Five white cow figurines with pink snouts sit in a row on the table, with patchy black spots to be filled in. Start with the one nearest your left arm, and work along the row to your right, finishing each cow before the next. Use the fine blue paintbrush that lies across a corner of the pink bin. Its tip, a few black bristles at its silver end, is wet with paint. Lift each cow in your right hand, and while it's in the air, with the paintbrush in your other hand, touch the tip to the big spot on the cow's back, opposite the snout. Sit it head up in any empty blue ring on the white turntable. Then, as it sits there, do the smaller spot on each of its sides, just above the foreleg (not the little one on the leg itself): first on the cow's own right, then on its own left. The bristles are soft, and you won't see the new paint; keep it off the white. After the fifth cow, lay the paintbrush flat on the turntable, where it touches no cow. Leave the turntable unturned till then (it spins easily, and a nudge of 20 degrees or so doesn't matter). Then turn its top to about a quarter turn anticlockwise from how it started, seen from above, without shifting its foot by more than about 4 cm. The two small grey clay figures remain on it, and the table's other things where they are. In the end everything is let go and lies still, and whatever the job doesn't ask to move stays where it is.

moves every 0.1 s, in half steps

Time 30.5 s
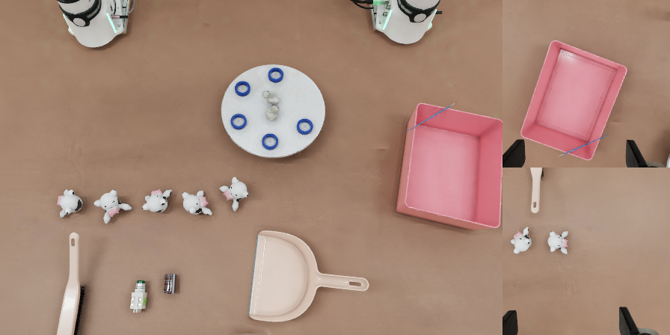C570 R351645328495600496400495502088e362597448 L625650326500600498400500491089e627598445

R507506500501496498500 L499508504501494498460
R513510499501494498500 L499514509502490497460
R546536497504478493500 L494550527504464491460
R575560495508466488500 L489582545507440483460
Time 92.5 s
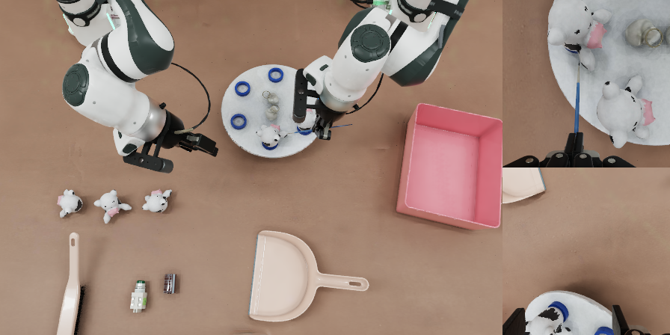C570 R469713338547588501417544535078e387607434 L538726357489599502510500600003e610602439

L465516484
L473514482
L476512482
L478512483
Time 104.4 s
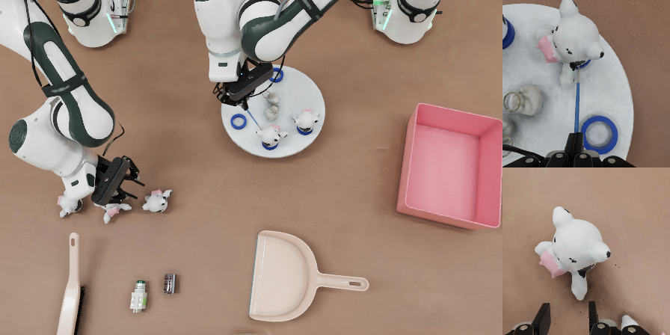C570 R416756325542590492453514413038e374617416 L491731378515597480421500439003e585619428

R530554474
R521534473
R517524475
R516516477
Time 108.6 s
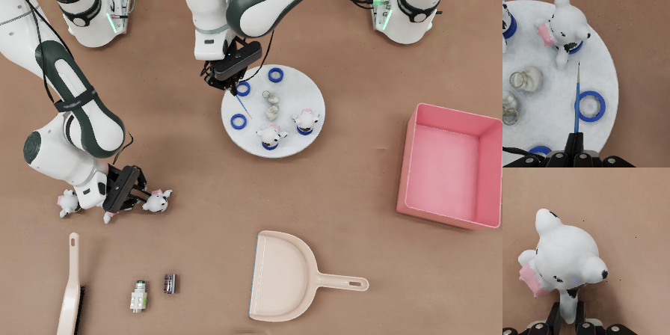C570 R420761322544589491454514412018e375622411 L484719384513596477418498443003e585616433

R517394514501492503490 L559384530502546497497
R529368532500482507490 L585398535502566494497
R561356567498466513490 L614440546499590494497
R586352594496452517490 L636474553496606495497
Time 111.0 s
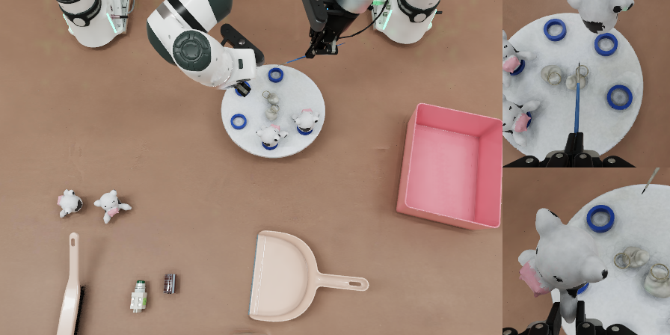C570 R487720393516590541575516436018e392609434 L534707401464593491479502598003e638596477

R534508482502486494490 L473514501
R526506476501492496490 L481510499
R521506476499494497490 L486504500
R520504477 L487502501
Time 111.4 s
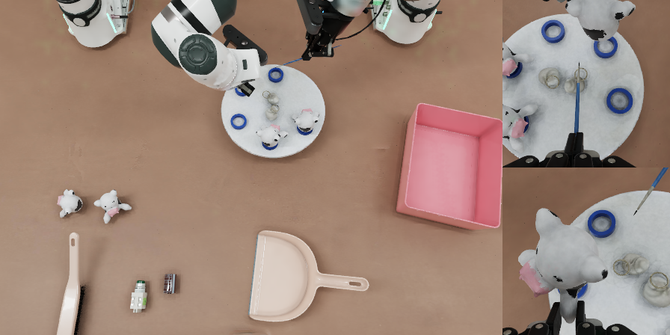C570 R488720393515589542577516438018e393610433 L532709401464593491480501598003e635596475

R519506479 L489500502
R520506482 L492502502
R516506487 L494502501
R510502492
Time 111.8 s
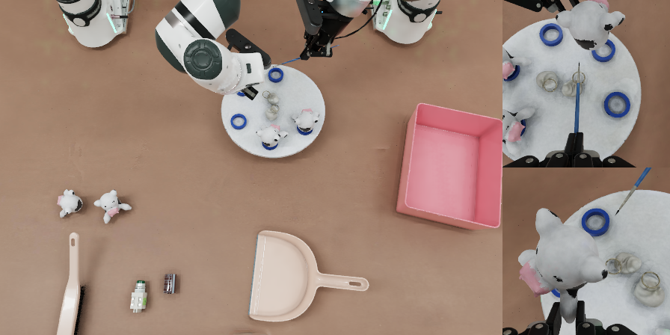C570 R490721390515589542578515440018e394612431 L531709401463593492479500598003e635596475

R505498496
R498496499
R496494502
R493496503
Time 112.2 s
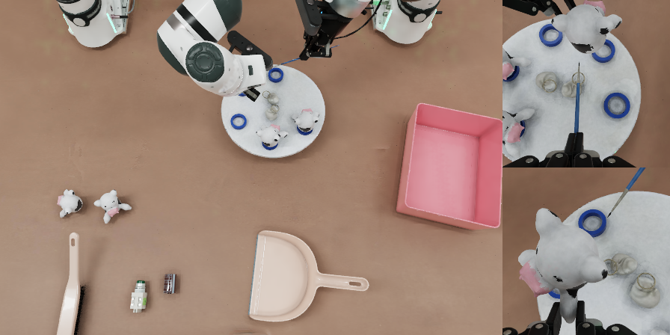C570 R491721390516589543579515440018e395613430 L530709401463593492479500598003e635596475

R495496504
R495498504
R495498504
R493498503
R493498503
R493498503
R493498503
R493498503
R496498502
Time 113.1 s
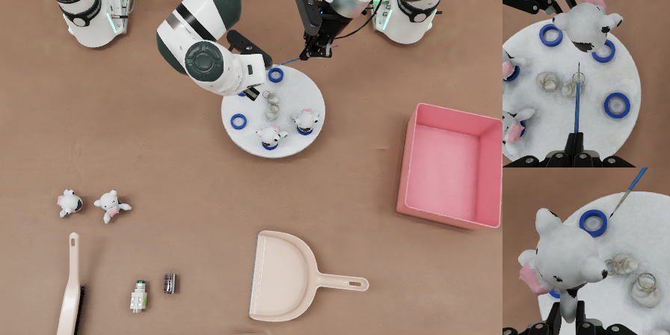C570 R491721390516589543579515440018e394613430 L530709401463593493479500598003e635596475

R496500502
hold
hold
hold
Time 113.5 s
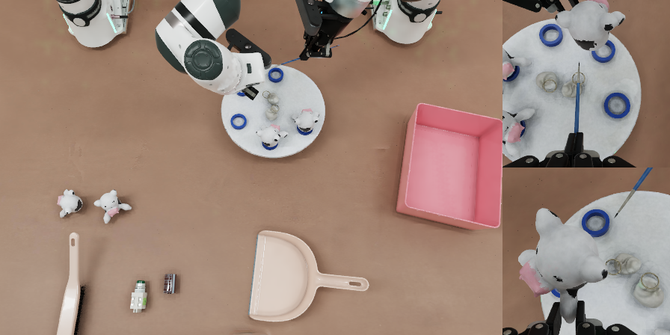C570 R490721390515589542579515440018e394612430 L530709401463593493479500598003e634596475

R502502497
R502500497
R504500498 L493502500
R504500498 L486506500
R504500498 L471514500
R504500498 L459522496
R504500498 L462522496
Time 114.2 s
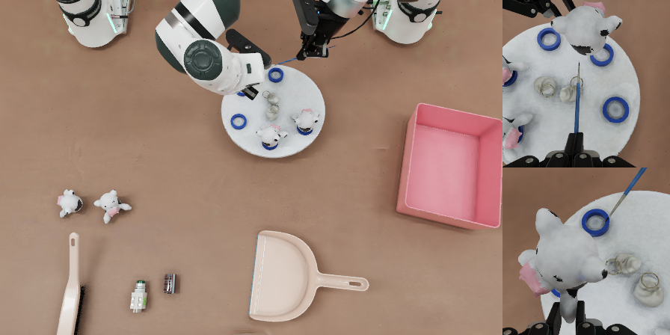C570 R490721390515589542579515440018e394612430 L528710402462592492480500598003e633595473

R504500498 L469520496
L479514495
L488508497
L491502499
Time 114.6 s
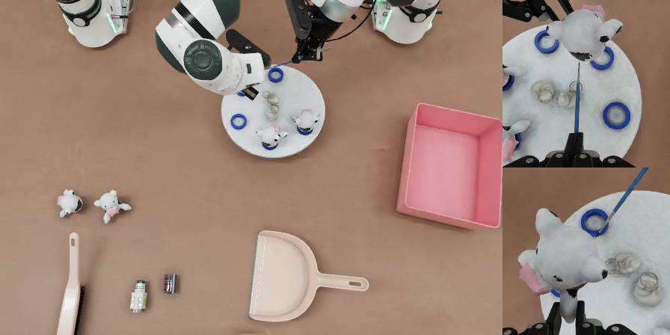C570 R490721390516589542579515440018e394612430 L525712401463593493480500598003e630595471

L493500500
L494500501
L494502501
L497502501
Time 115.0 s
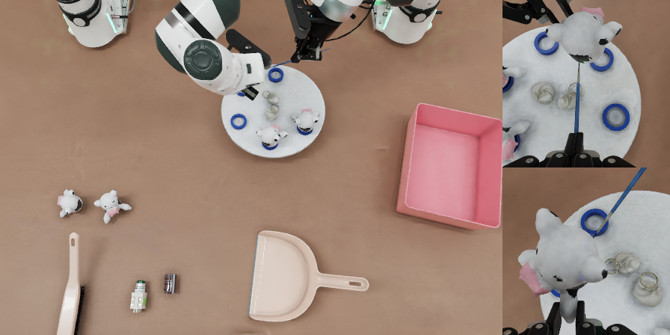C570 R490721390516589542579515440018e394612430 L525712401463592493480500598003e629595471

hold
hold
L501502496
L496502495
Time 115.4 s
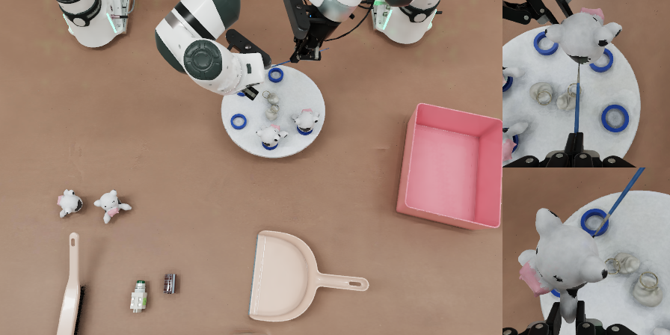C570 R490721390516589542579515440018e394612430 L524712401463592493479499598003e629595470

L489504495
L491502496
L495502497
hold
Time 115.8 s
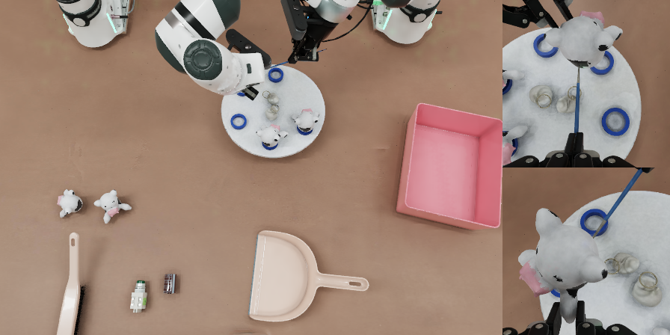C570 R490721390516589542579515440018e394612430 L523712401463593493479499598003e628595470

hold
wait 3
L513496502
L524494504
L554486513
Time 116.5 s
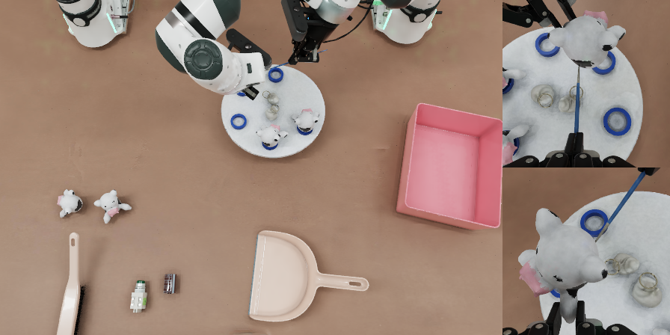C570 R491721390516589542579515440018e394612430 L524712400463593492478499598003e628595470

R502502501500502500490 L585478521
R511502519496518502490 L590470542499498497497
R523502537495534504490 L586464558501496496497
R544502578492564504490 L577452593500484493497
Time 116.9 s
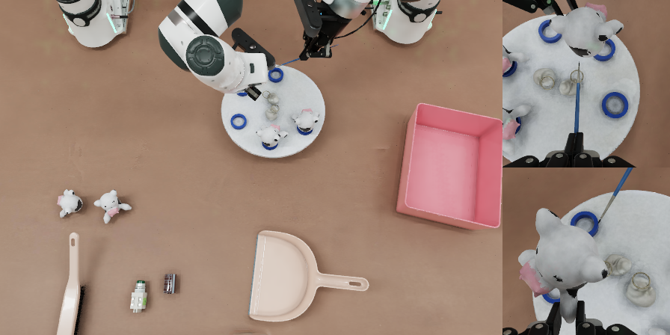C570 R495722391519590539572515432018e395612432 L531710404464593493475497597003e635596477

R553498615491586503490 L570444617499472487497
R545492630491594503490 L573434646500462483497
R530488631492592502490 L580428657499456480497
R514482594494570498490 L577418661497452483497e633616672
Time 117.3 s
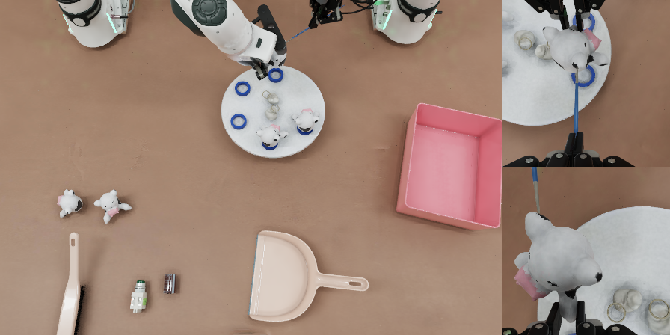C570 R506723408531592525536513407018e395606443 L538702425474596492457495590003e649603495

R499484555496548495490 L577414658497450483497e624628652
R484500520499526497490 L581418656500448486497
R476516500501514498490 L577420654503446488497
R478542497500508500490 L567424647505450489497
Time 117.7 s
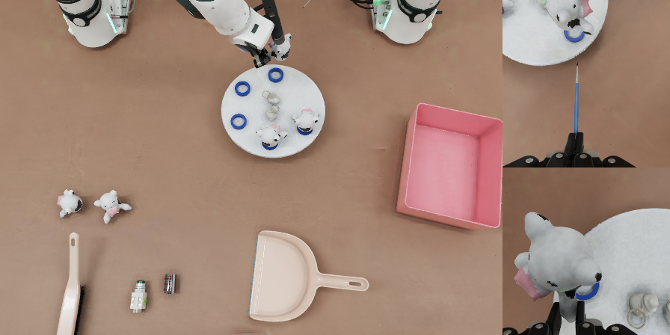C570 R507723413535592519523511403018e393604448 L547690450486598488434500575003e663618512

R481564499500506500490 L560428644508452491497
R486580500 L549442617507462493497
R490588500 L541454590506470494497
R495574504 L529472553504482498497
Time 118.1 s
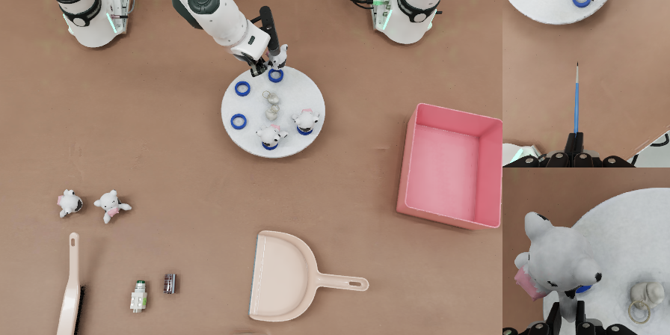C570 R505733412535592518520512403018e396606445 L553682468493599489421501561003e669626518

R497556505 L523484527503490499497
R498534506 L517492511502494501497
R500516507 L517496507
R500508507 L515496506
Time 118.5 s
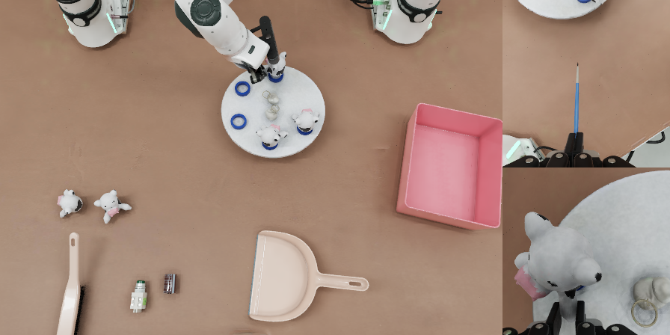C570 R505739412535592518519512403018e399609442 L553681469493599490419501559003e669627518

R500508507 L515496506
R500510507 L514494505
R500512507 L512494503
R500512507 L508496503
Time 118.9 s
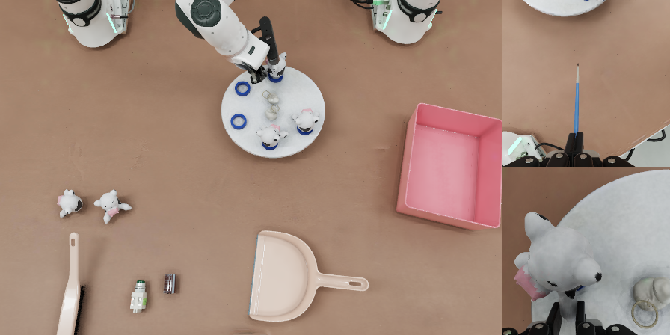C570 R505740412535592518519512403018e399609441 L555680470493599490419501558003e670628518

R500508507 L504500501
R500506507 L504504498
R500502507 L502506497
R500502507 L499506497
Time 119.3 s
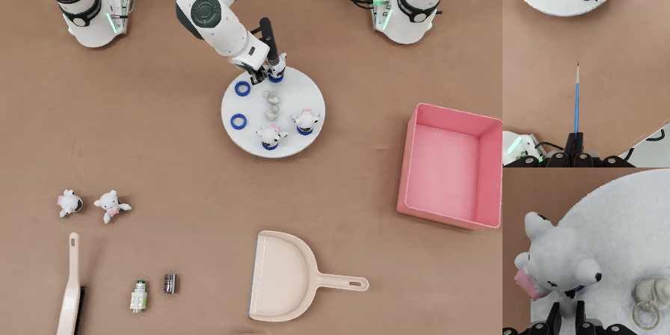C570 R505741412535592518520512403018e399609441 L555680470493599490419500558003e671629518

R498502506 L499504497
R497502505
R493502503 L496500499
R493500500 L496500499
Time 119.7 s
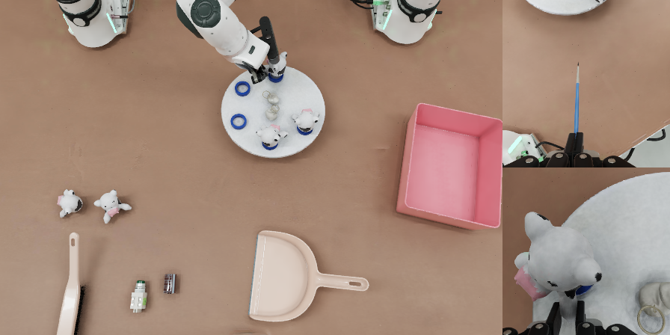C570 R505741413536592518520511403018e399609441 L556680470493599490418500558003e671629518

R494500498 L496500499
R497498498 L496500499
R498498499 L496500499
L496500499
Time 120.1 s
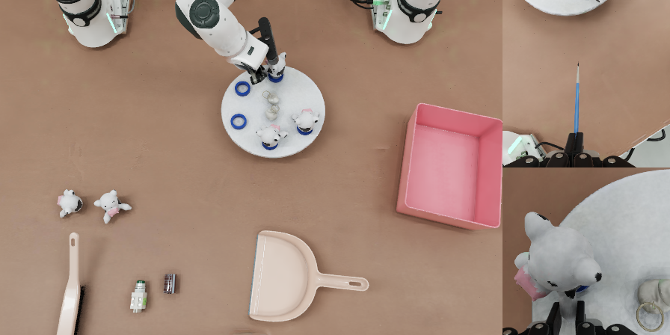C570 R505741413536592518520511403018e399609441 L555680470493599490418500558003e671629518

hold
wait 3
R498508499
R497518501
R498518499
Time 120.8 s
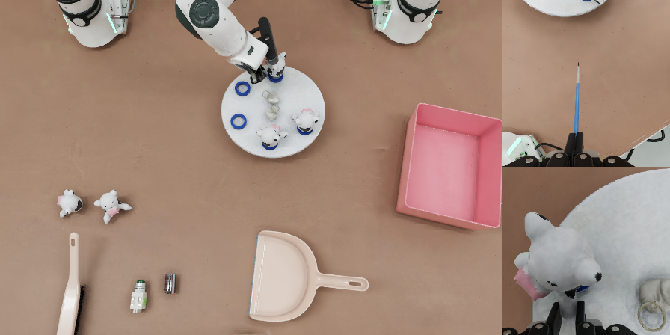C570 R505742413536592518520511403018e399609441 L555680470492599490419500558003e671629518

R500516500
R503508499500500500517
R504502498500500500517
R504502498500500500517
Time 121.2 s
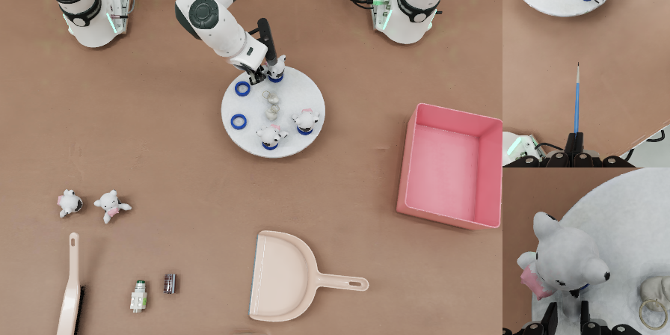C570 R504743413536592518520511403030e399610441 L555680470493599490419500558003e671629518

R504502498500500500510
R499492497
R496484495
R482446488
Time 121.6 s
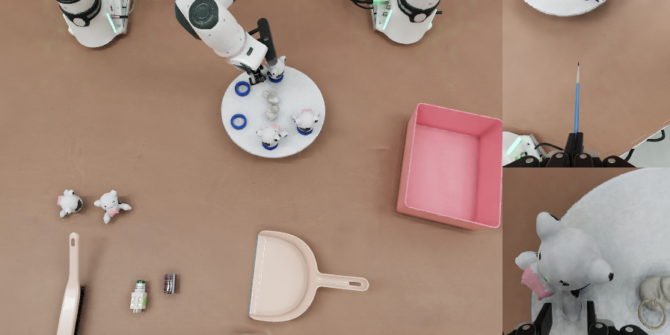C570 R504742413536592518520511403035e399609441 L555681470493599490419500558003e671629518

R466410482
R450390478
R436384476
R409412467496500502500
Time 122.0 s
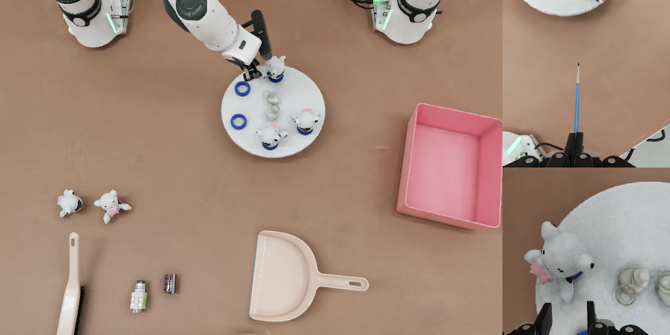C570 R500728407537591517520511403035e392604446 L555681470493599490419500558003e671629518

R388440458495500504500
R359464444491500506500 L490518486
R341474429491500506500 L480538472
R332472420490502508500 L460582444
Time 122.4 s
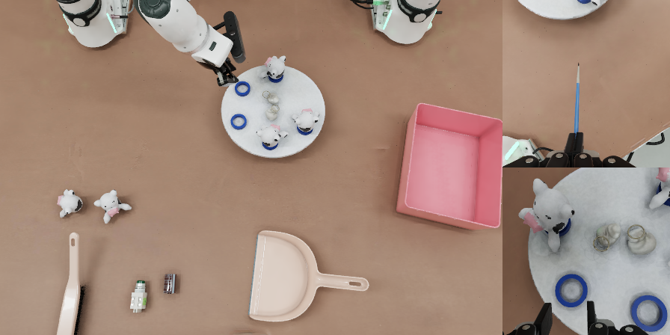C570 R482723397536593513520506402035e383599453 L553683469491599489419499559003e669627518

R329466418491502506500 L449618422
R330462419491502506500 L440642404
R332460423489502505500 L438650395504498493497
R334462424489502505500 L437650397504498493497
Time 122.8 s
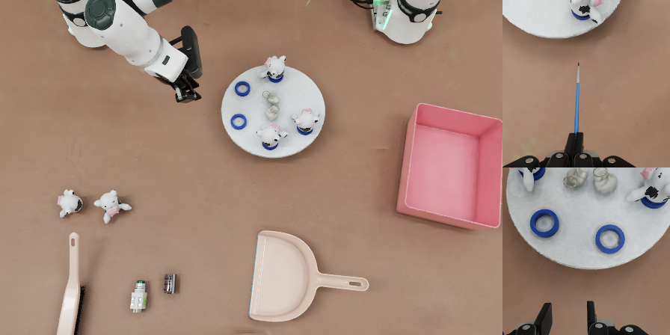C570 R457719382534594507518501402035e375596459 L544702455490599487419500559003e657617515

R334464424488500507500 L435648400506498494497
R347466430490500508500 L437636414508498496497
R359470437490500508500 L442624425508500496497
R398476458494498506500 L460582452508500496497
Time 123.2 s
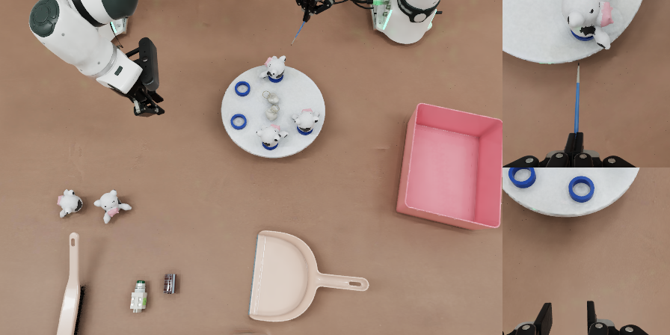C570 R436715370533594501516495401035e370595463 L536722442491599489418499558003e635603504

R431482477497498505500 L475540473505502496497
R462488496500498507500 L486508485
R478490504500496507500 L492490487
R484492509501496506500 L501486484492502497497
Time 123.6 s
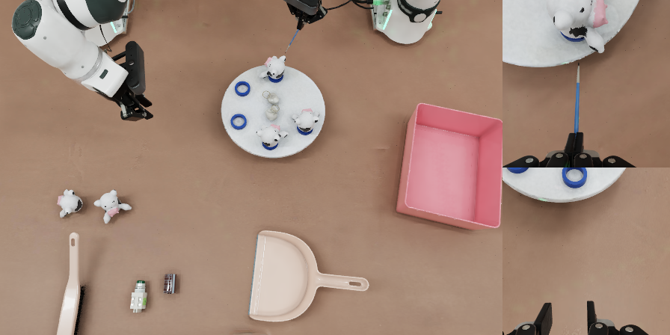C570 R431714367533594500516494402035e369595464 L532727442491599493419497558003e626600496

R487490508 L504488483493502496497
R487490508 L506490485495500497497
R486490507 L508492488e501508520
R488490504 L507494493e501508520
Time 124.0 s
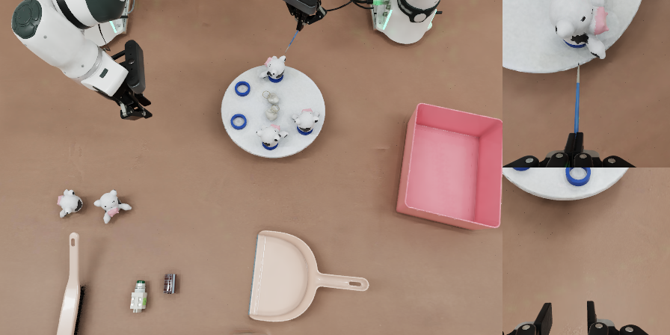C570 R430714368532595500518494402035e369595464 L532726440492599491419499559003e626600497

R491492503 L508494496
R496496502 L504496501
L502496504
R503504502 L499500504
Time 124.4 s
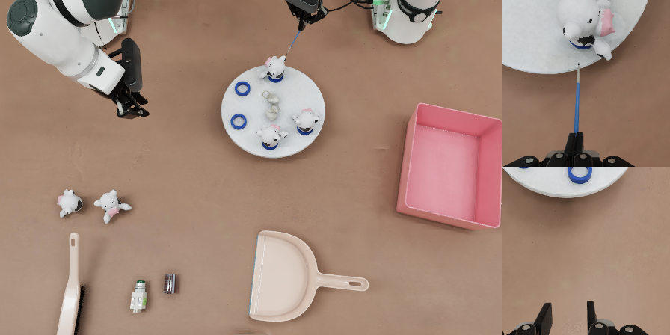C570 R428713368531595500518495402035e368594465 L533725439494599490419501558003e626601499

R504504501 L499502504
R503504499 L499504504
L499504504
L499504504
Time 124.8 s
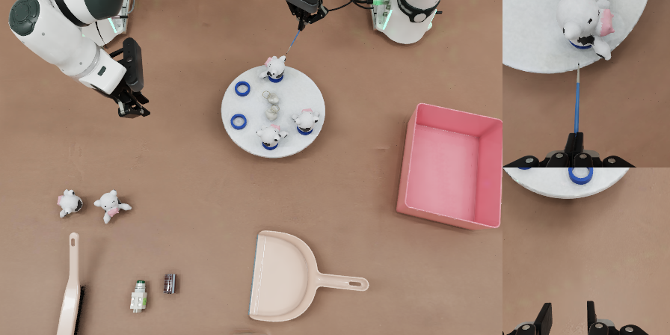C570 R429713369531595501518495402035e368594465 L533725439493599490418500558003e626601499

R501502496 L501504503
R501502496 L501504503
hold
hold
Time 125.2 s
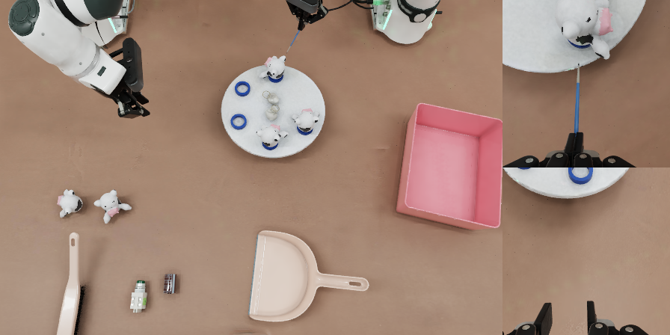C570 R429713369531595501518495402035e368594465 L533725440493599491419500558003e626601499

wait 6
L492502494
L485506490
L474510478
L462516467
L465514469
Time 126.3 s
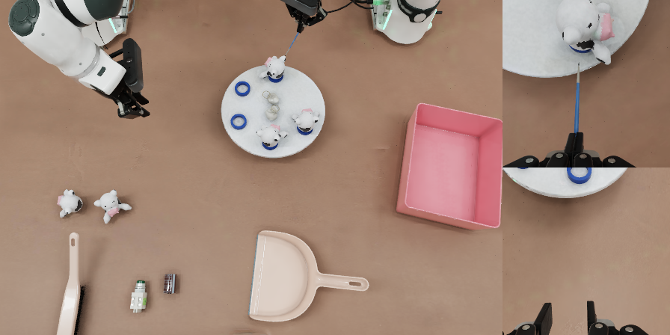C570 R429713368531595500518495402035e368594465 L532726438492599490418500558003e624600498

L470512477
L476506486
L481502489
L485500490
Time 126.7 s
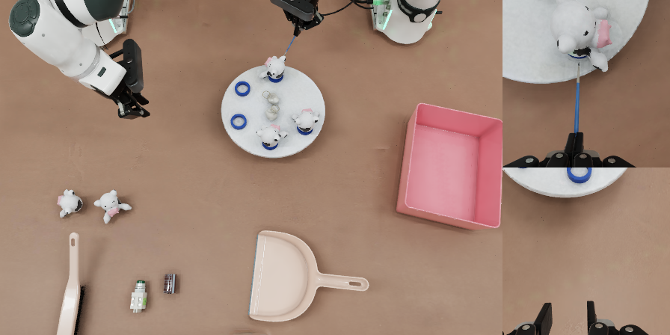C570 R429714368531595500518495402035e368594465 L530727437492599492418499558003e621599494

L488498489
L490498491
L492500494
L494502498
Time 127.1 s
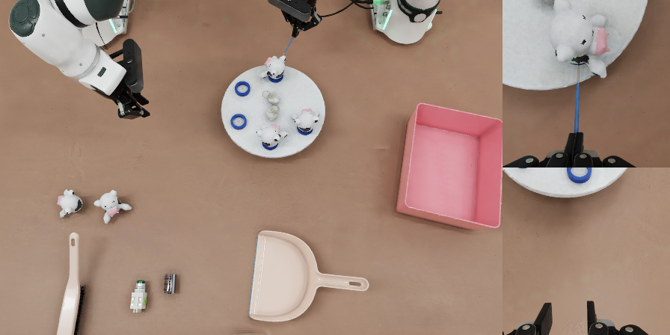C570 R429714368531595500518495402035e368594465 L528727435493599491419500559003e620599493

hold
hold
hold
L499502494
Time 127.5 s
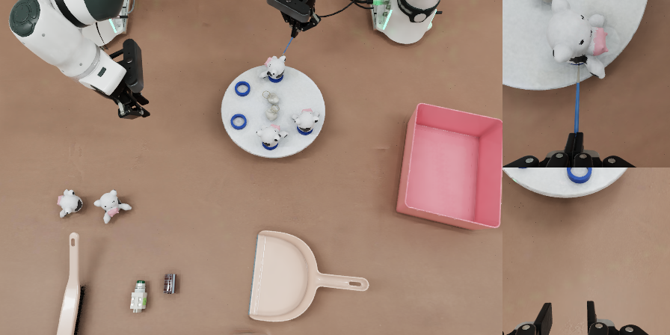C570 R429714368531595500518495402035e368594465 L528727435493599491419499558003e619598491

L497504491
L497504491
L496504495
hold
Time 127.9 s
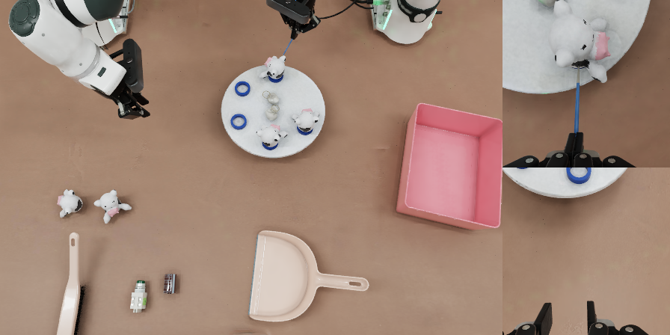C570 R429713368531595500518495402035e368594465 L528728434493599490419500558003e618598491

hold
hold
hold
hold
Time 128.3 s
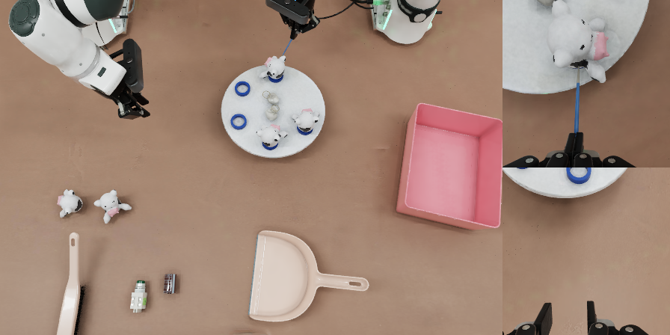C570 R429713368531595500518495402035e368594465 L527728434493599491419500558003e618598490

R498502499502506501540 L507494507
R498502496503510502540 L512490515
R491510484514536507540 L523476527498506499497
R486516471524560511535 L531462540498512499497
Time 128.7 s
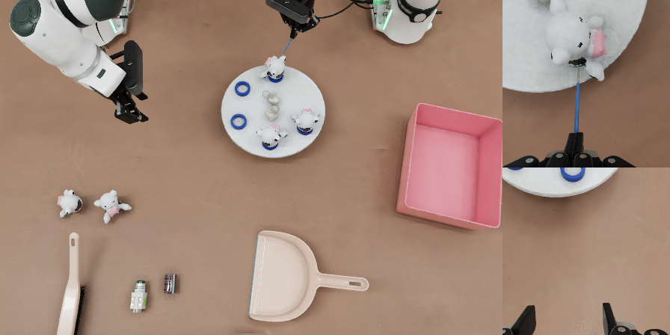C570 R428714367529596500508498400069e369595464 L528728436493599491419500559003e619598491

R479524457532586517522 L519446522497538501497
R474530446537602520508 L503432495497562505497
R473534440539612524500 L485424466497590508497
R472536438539616524500 L470424451498608506497
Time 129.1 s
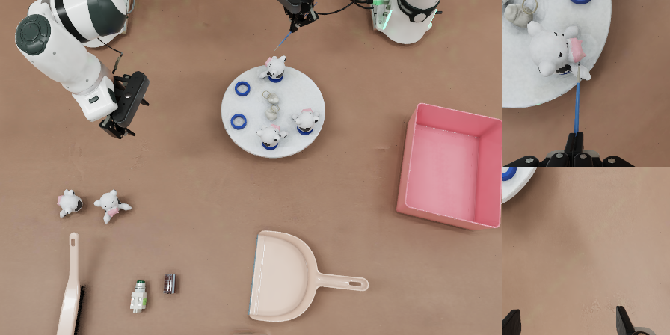C570 R425717361520598503457512410084e371596455 L526720433489599491442501582003e624598492

R475534437535618526500 L458428445501620506497
R473534436533618527500 L449436446502626504497
R472532438529620529500 L443454449504628501497
R469532438525620531500 L437468450507628500497
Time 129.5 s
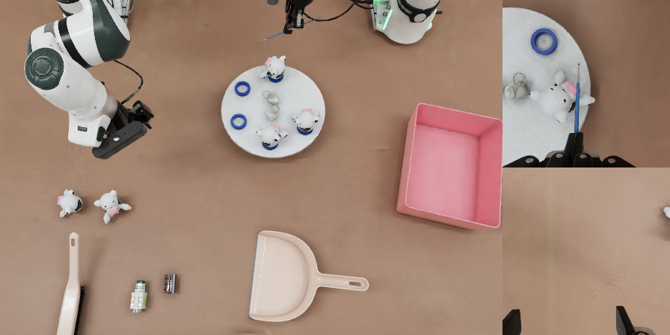C570 R421723352509599509412513454084e373600443 L520709422483599497502503600003e623596483

R468530437521620533500 L434482451507630500497
R469530438517620536500 L431492449509630501497
R473530440514620536500 L431504449509630501497
R474530442512620539500 L432512447510630500497
